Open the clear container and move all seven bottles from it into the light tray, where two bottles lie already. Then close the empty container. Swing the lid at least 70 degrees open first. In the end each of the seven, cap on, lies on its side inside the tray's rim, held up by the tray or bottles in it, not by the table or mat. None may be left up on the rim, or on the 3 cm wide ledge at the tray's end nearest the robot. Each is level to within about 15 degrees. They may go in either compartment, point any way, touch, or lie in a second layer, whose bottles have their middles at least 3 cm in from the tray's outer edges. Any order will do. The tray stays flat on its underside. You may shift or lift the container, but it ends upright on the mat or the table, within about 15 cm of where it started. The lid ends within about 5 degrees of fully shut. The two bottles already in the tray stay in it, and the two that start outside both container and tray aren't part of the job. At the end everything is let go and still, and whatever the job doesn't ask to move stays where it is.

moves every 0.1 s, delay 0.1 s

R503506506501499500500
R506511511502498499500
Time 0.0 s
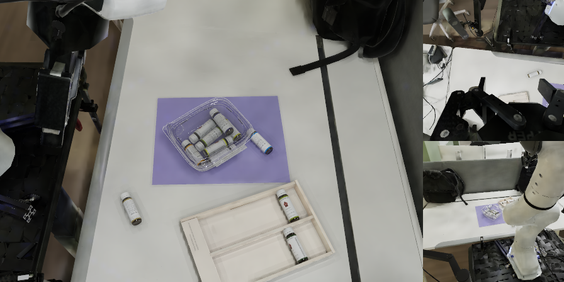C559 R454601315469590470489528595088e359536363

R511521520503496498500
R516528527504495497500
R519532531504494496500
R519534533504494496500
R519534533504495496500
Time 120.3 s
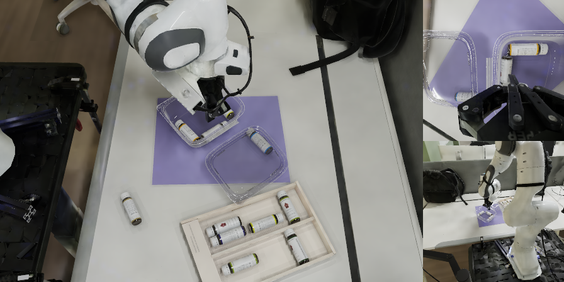C559 R497704389503600492439508579000e421554366

R510522500499501496500
R509519500499501496500
R508517500499501496500
R508512500500501496500
R506511499500501496500
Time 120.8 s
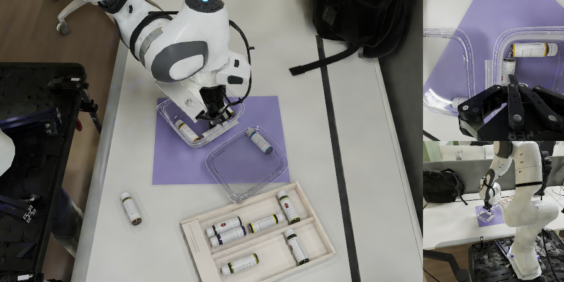C559 R498711389503600492439508579000e426558367

R504510498499501497500
R504508498499501497500
R502508498499501496500
R501508497499501496500
R500507497499501496500
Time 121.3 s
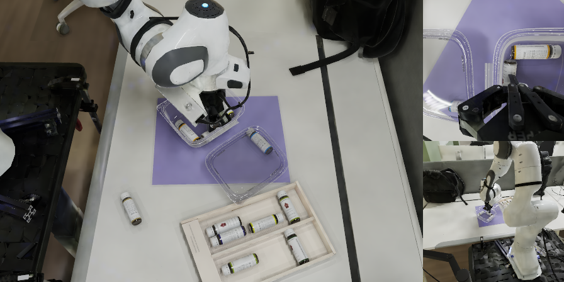C559 R498713388503600492439508579000e427560367

R500506498500501497500
R500504499500501497500
R501503499500501496500
R501503499500501496500
R501503499500501496500
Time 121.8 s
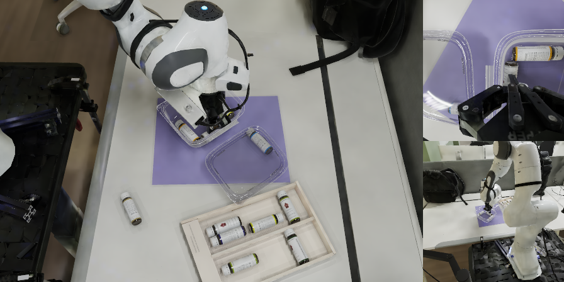C559 R498714387504600492439509579000e428560367

R499503500
R497503500
R497502500
R497502500
R497502500
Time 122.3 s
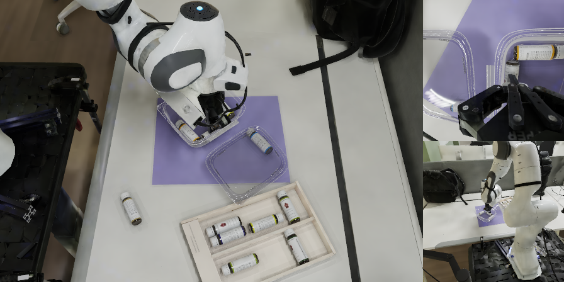C559 R499714387507599492440511579000e427560368

R497502500
R497502500
R497502500
R494503502
R491503505
R488503507
R485503508
R483503509
R483503507
R482503506
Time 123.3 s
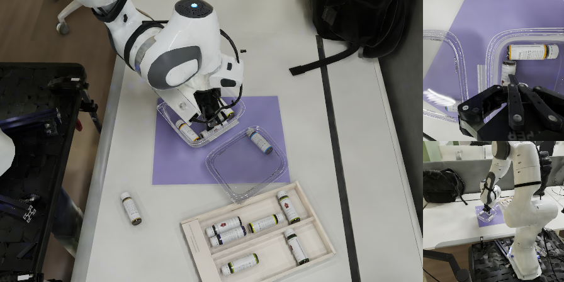C559 R496714390507599492440511579000e427559369

R482503505
R481503504
R481503503
R486501500
R492497499
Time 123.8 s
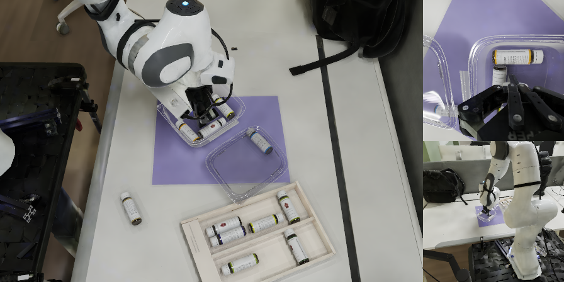C559 R491716393506599492440510579000e426559371

R497486499
R498475499
R502472499496500497514
R504472499493500496514
R505480498489501494535
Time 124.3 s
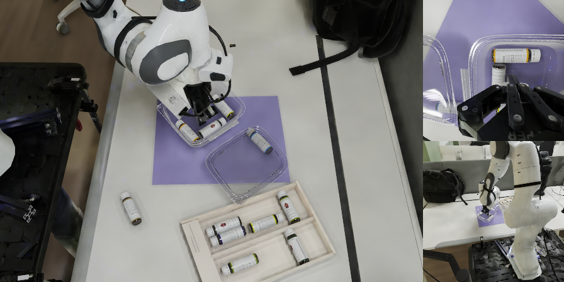C559 R492713394508599492440512579007e424558372

R505487497488501494526
R506493497488501494523
R506494496490501495517
R508497494493501497509
R509500493495501499500
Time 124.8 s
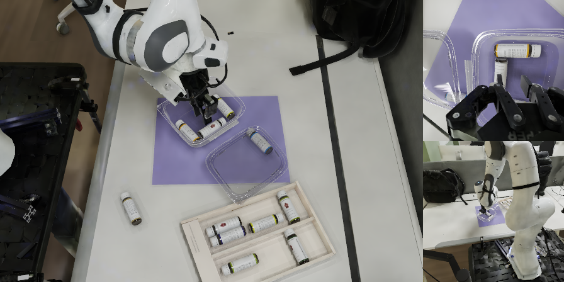C559 R493711395516597482441524577037e421556378

R509503492496501500500
R508504493496501500500
R507504495497501500500
R506502496497501500500
R506500497
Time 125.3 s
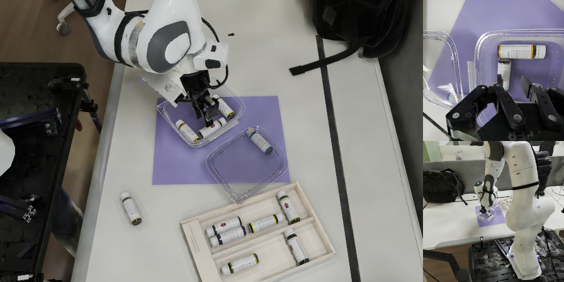C559 R494712393516597480442526577038e422557379

R506499498
R506499498
R505499498
R503500498
R502500499
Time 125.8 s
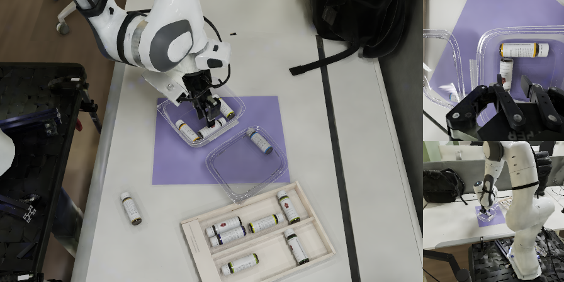C559 R495711393517596479442527577038e422557379

hold
hold
hold
hold
R501503499500499500489
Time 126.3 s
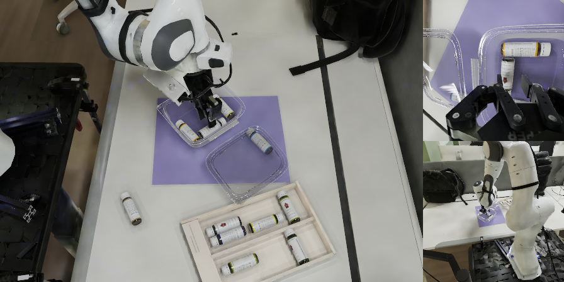C559 R495711393516596478442528577038e423558380

R503506498500499500489
R505509498500499500492
R506511498
R506512499
R505512499
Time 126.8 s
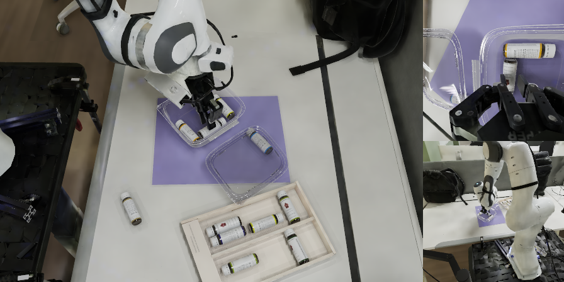C559 R496713391516596477442528576027e424559380

R504511500
R504510501
R504510502
R504510503503499499500
R503507504503499499500
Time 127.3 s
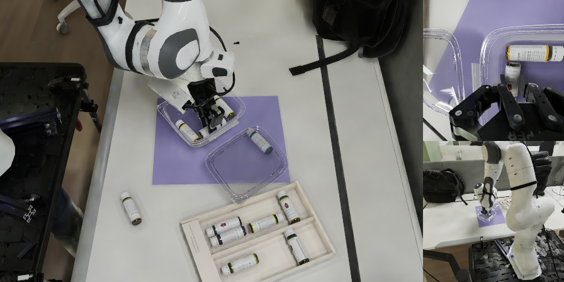C559 R497717390515596475442529576028e426562381

R503505504503499499500
R503503504503499498500
R503501504503499498500
R502501504503500499500
R501501504
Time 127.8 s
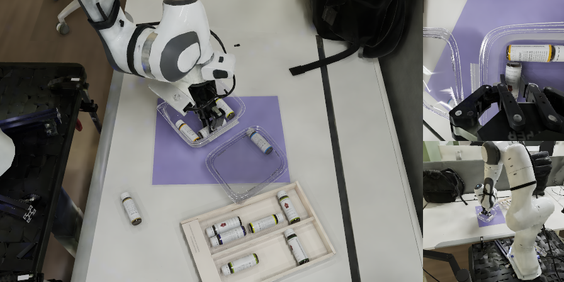C559 R497718390516596476441529576028e427563381

R501501503
R500501502
hold
hold
hold
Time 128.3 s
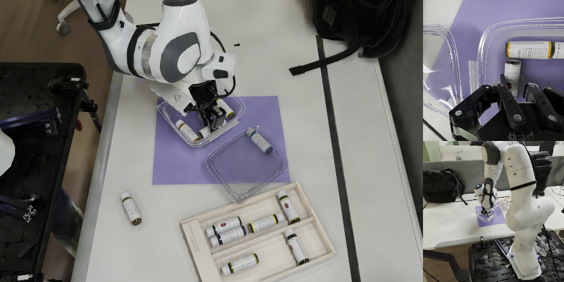C559 R498718391517596478441528576028e427563381

hold
hold
R498501500
R498501500
R498501500
R498501500
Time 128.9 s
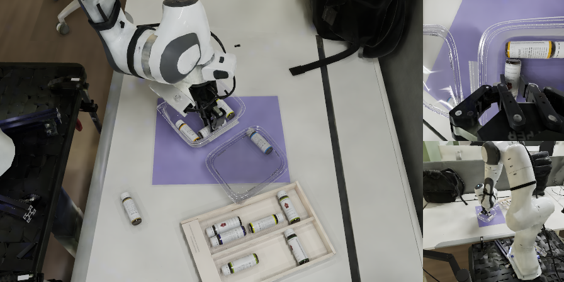C559 R498718391517596478442528577028e427563381

R498501500500499500473
R498500500500499500473
R498500500500499500475
R498500500500499500477
R497491502500499500477
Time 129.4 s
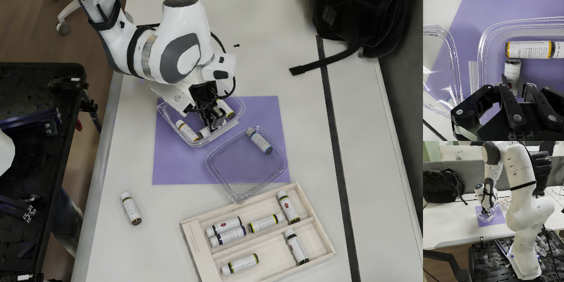C559 R498718391517596478442528577023e427562381

R495483504500499500477
R494467506
R494450506
R497436498
R498429489
R499439474498502501490
R499452463499503501490
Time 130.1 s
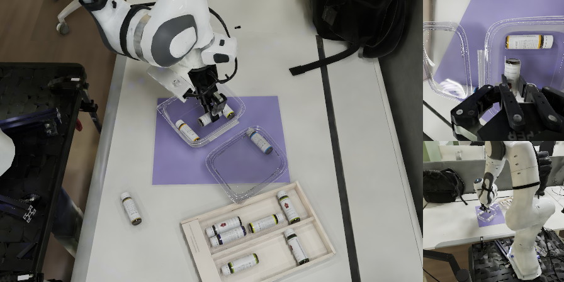C559 R499705393517597480442526577023e421555377

R500469454499504502490
R501481451500504502490
R502488452500504503490
R505490454500504502490
R507489456501503502490
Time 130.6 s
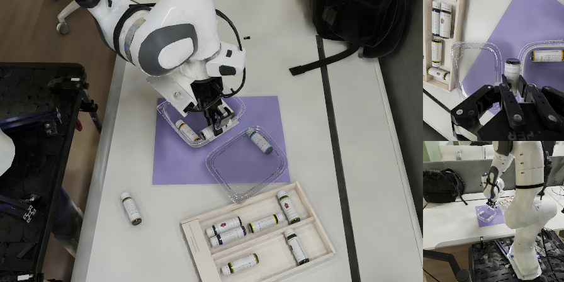C559 R500698376514597480445524580023e416550369

R508489457501503501490
R510489457501503501490
R513489457502504500490
R515489457502504500490
R517490457502503500490
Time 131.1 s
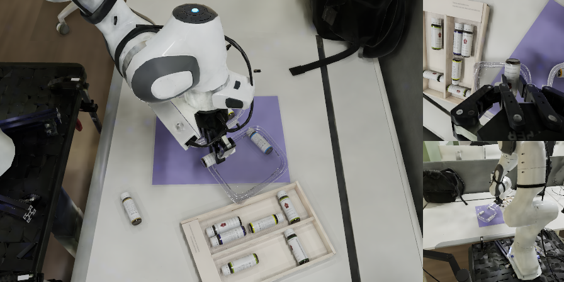C559 R502697358511598481449521584023e416550363

R518491458502503500490
R519493459502503500490
R519495459502503501490
R519496458502503501490
R519496458502503502490
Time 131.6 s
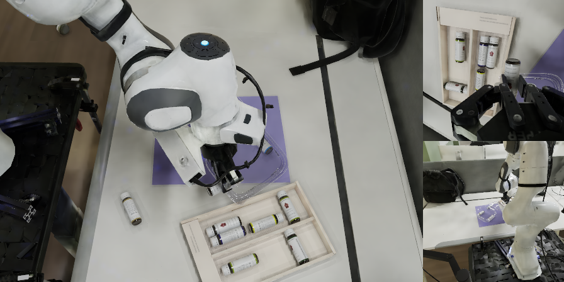C559 R505696340510598484454519587023e417551356

R519496457502503502490
R518496457501504502490
R518496457502504503490
R518498458502504503490
R519500458502503503490
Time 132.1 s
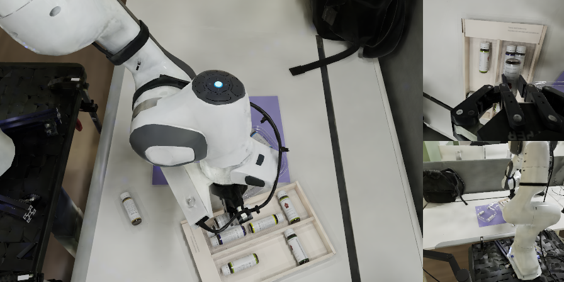C559 R509696322508599485459517589023e419554349

R516500472501502502490
R515502475502502502490
R514502479502502502490
R514501479502502503490
R512499485
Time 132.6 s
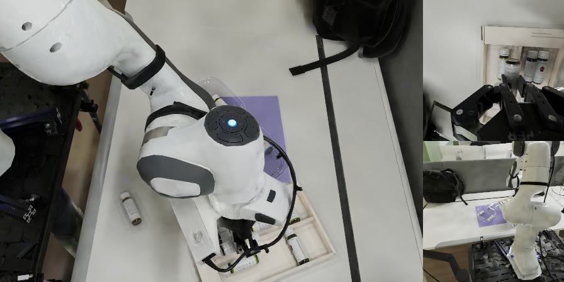C559 R512698310507599487462515591023e422558343

R512499487
R512499489
R511498490
R510498490501501502490
R509497493
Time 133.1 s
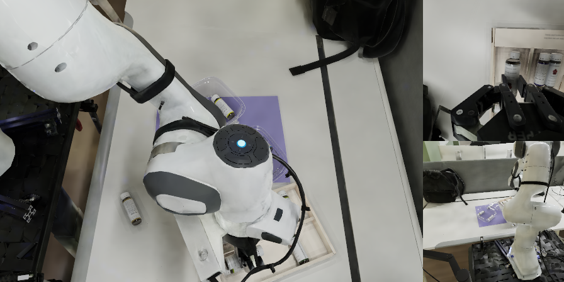C559 R513700304506599487463514592023e424561341

R509497493
R509496494
R509497493
R508496493502500502490
R507496496
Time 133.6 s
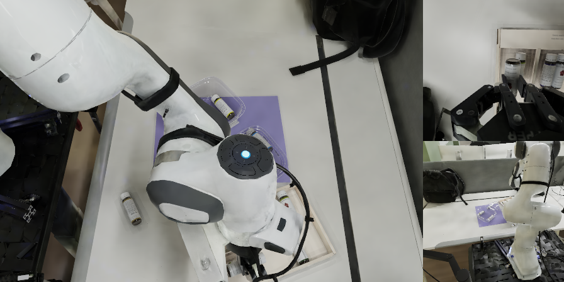C559 R514701301506599487464514592023e425562339

R507495498
R507494500
R507494502
R507493502
R506493502
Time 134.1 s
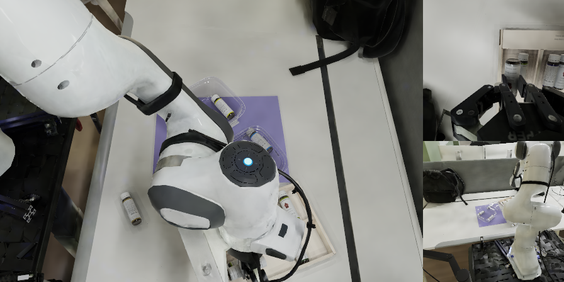C559 R515701300505599488464513592023e426563338

R506494501
R504496500
hold
hold
hold
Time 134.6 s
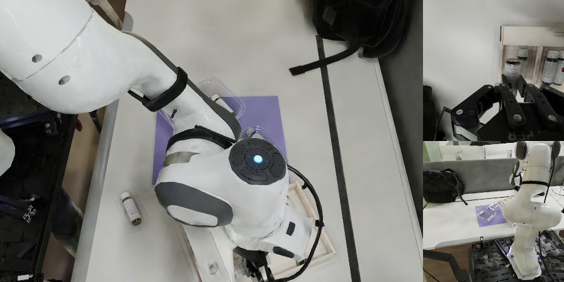C559 R516699300504599489464512592023e426563338

hold
hold
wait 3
R500506499
R500513499
R500520498
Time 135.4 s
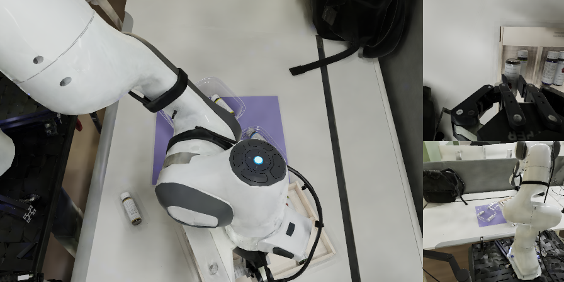C559 R516700300503599489464511592023e426564338

R501524497
R503523497
R503521496
R503518495498500497490
R503515494498500497490
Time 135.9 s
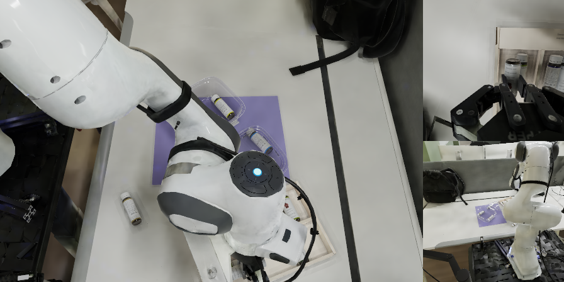C559 R515708301502600490463510593023e429567337

R503512494498500498490
R502511494498500498490
R503509494497500498490
R502509494497500498490
R502509494497500498490
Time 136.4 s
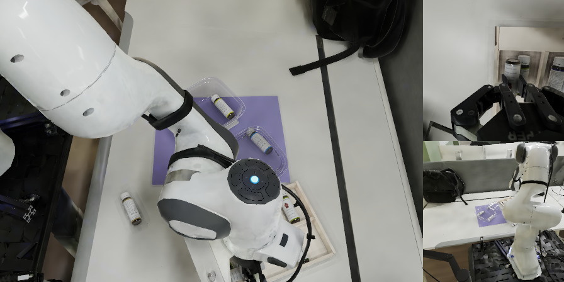C559 R515712301502600491464509593023e431570336

R502508494497499498490
R503506494497499498490
R503503494497499498490
R503502494497499498490
R502501494497499498490
